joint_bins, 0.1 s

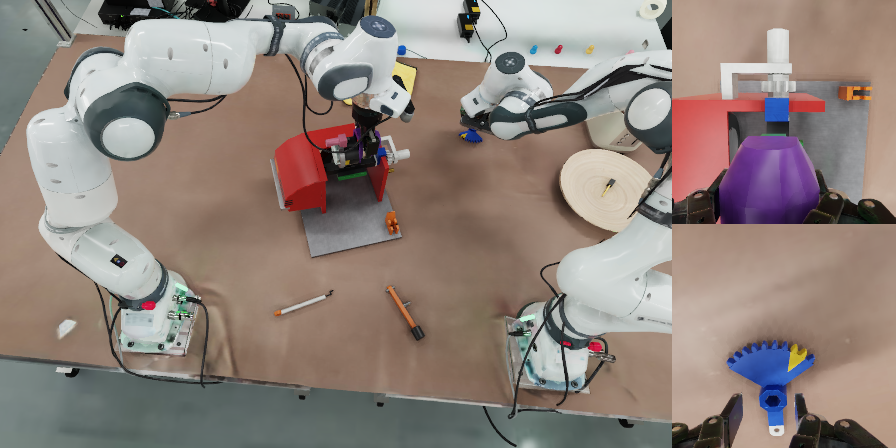R joints -18 38 33 -109 -54 147 -111, 654 -372 45, 26 -8 -96, 26 97 -1, 43. L joints -29 21 -30 -97 11 115 10, 377 5 247, -2 2 -100, -94 -34 1, 66. Camera -283 28 1110, 44 3 -90, 9 -100 1

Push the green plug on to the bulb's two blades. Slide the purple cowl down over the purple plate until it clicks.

128 128 128 128 128 128 128 132 128 128 128 128 128 128 128 77
